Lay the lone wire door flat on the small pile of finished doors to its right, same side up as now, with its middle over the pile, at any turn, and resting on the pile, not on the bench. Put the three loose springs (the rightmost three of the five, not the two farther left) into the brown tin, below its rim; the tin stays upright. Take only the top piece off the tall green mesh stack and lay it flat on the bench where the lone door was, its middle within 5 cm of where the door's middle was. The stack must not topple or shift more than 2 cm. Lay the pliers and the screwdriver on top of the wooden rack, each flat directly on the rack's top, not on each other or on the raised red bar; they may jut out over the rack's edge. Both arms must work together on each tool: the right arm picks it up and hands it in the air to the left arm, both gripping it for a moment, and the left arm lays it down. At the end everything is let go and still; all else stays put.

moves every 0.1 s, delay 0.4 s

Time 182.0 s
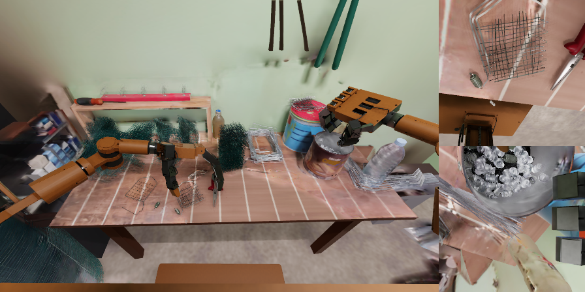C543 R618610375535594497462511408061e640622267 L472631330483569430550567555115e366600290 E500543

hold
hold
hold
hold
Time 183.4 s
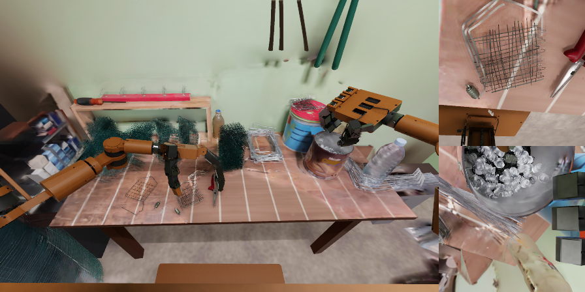C543 R618610375535594497462511408061e640622267 L473635332481569430552568552115e371601292 E500543

L500500491500503500500
L501500490500505500500
L502499490500506500500
L501500492500504500500
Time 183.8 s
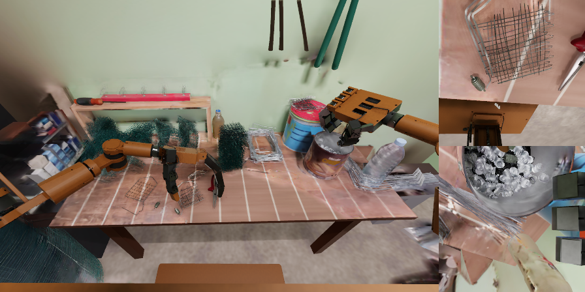C543 R618610375535594497462511408061e640622267 L472635327478569431554568550115e369602291 E500543

L501500493500505500500
L501500493500507500500
L501499493500507500500
L501500493500506500500
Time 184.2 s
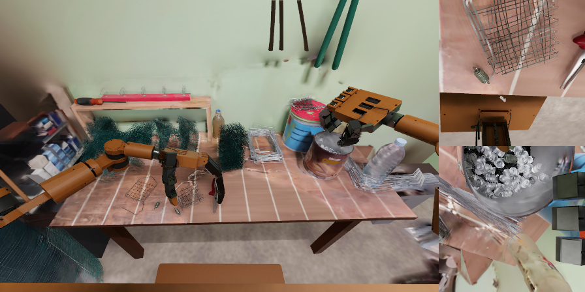C543 R618610375535594497462511408061e640622267 L472635323474568432557568546115e370602292 E500543

L501500496500503500500
L501500497500503500500
L501500496500505500500
L502499495500505500500
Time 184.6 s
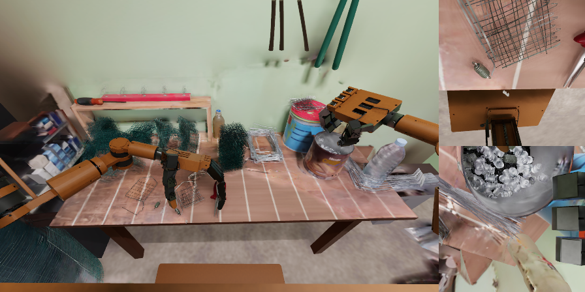C543 R618610375535594497462511408061e640622267 L473635320468568435561568541114e374601294 E500543

L502500496500504500500
L501500497500504500500
L501500497500504500500
L501500497
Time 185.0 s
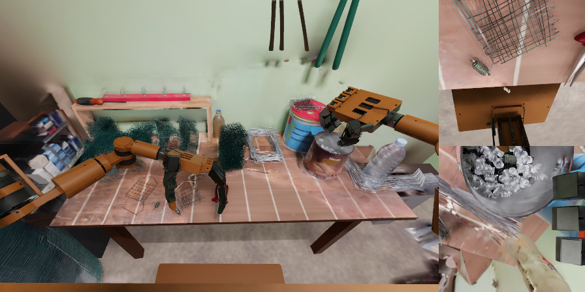C543 R618610375535594497462511408061e640622267 L473635318464568437563568537114e377600295 E500543

L502500497500502500500
L502500498500503500500
L501500498500503500500
L501500498500503500500
